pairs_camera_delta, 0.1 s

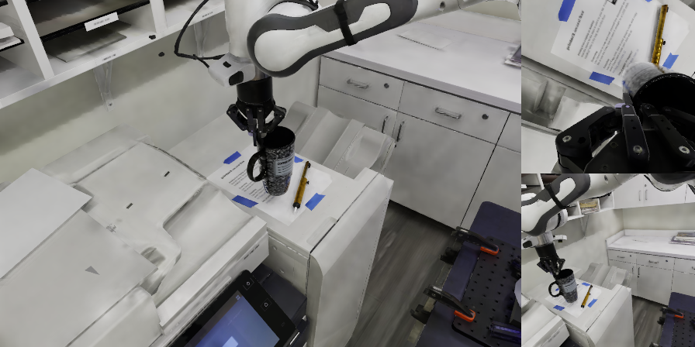R -5 -77 925, 5 75 65, 98 10 -19, 7. Camera 744, -2 -75 -66

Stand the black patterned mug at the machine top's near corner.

position x=+48 y=-9 z=+5 rotation rx=+0.2 ry=+0.1 rz=-0.1 grip=-7
